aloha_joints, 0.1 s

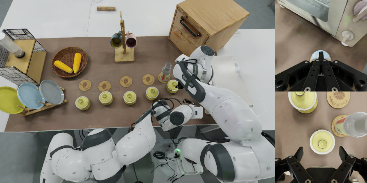R joints -15 -17 18 -141 19 124 -93, 443 -304 134, 3 18 -98, 100 -9 2, 88. L joints -101 42 30 -93 -18 172 -11, 291 -414 75, 40 -56 -72, -82 -58 0, 0. Camera 12 -26 1025, 38 -2 -92, -4 -100 0
[-1.761, 0.728, 0.532, -1.631, -0.320, 3.010, -0.186, 0.00, -0.263, -0.297, 0.310, -2.453, 0.338, 2.159, -1.618, 1.00]

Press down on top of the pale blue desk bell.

[-1.742, 0.774, 0.517, -1.610, -0.328, 3.057, -0.192, 0.00, -0.270, -0.295, 0.309, -2.405, 0.319, 2.103, -1.592, 1.00]
